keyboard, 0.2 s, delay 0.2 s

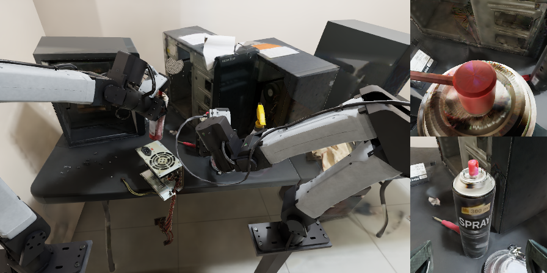R 53 407 526, -12 33 93, 99 -2 13, 74. L -125 361 592, 36 60 72, 84 14 -53, 45. Camera 566, 4 62 78, 100 -7 0

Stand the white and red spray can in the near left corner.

L> a23 f5 s14 q3 l1 x45
